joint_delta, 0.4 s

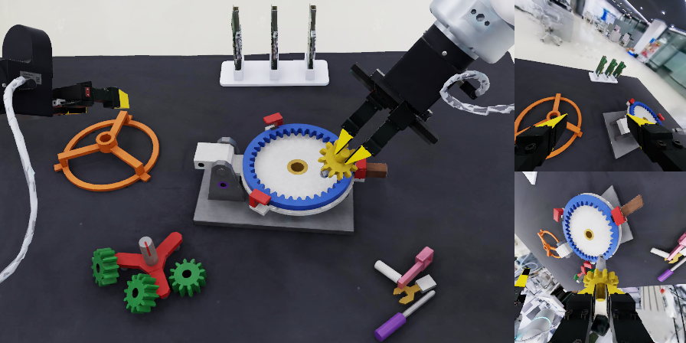R joints 40 -35 -19 100 11 30 53, 579 -105 203, -16 62 -77, -59 -69 -43, 14. L joints 19 -26 -7 113 12 84 26, 708 240 193, 55 -53 -65, -36 -85 39, 85. Camera 128 17 686, 66 0 -75, -4 -100 -3

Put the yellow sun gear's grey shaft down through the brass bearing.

R467352488278531343623486
